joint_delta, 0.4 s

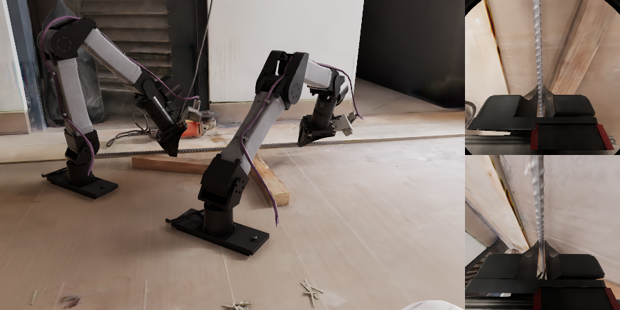R joints -6 142 124 -53 -20 49, 537 -200 51, 34 30 -89, -69 -56 -46, 11. L joints -14 84 41 -21 19 33, 271 122 29, 32 -42 -85, -78 -62 2, 10. Camera -591 -637 464, 79 50 -36, 53 -85 0

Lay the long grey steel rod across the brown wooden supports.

R498494491505506505489 L502489498498498502490
